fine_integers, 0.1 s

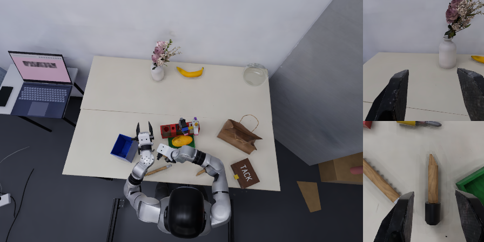R 259 107 78, 14 42 -90, 94 -33 -1, 37. L 371 221 245, 97 23 1, 23 -97 -6, 43. Camera 66 27 1124, 35 2 -93, 8 -100 1
25854,10650,7807,-23044,-16302,-5295,3688,37078,22053,24526,-20601,-1784,-20742,4334

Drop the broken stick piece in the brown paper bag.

26316,10627,7322,-23332,-16345,-5011,3612,36938,22622,24840,-20514,-1856,-20813,4440
